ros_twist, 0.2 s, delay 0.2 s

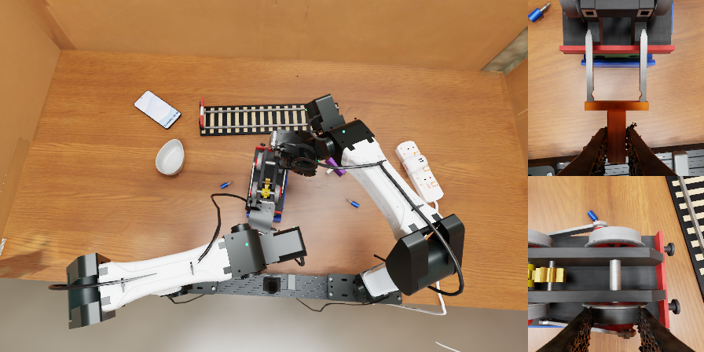R 310 -15 173, 6 56 -83, 99 -10 0, 29. L 118 42 157, 34 -4 -94, -10 -99 0, 11. Camera 28 31 901, 31 1 -95, 5 -100 1

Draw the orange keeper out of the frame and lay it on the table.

right_twist: {linear: {x: -0.001, y: -0.054, z: 0.079}, angular: {x: -0.05, y: 0.10, z: -0.16}}
right_gripper: {position: 0.091}
left_twist: {linear: {x: -0.032, y: 0.034, z: 0.002}, angular: {x: -0.02, y: 0.00, z: -0.51}}
left_gripper: {position: 0.000}
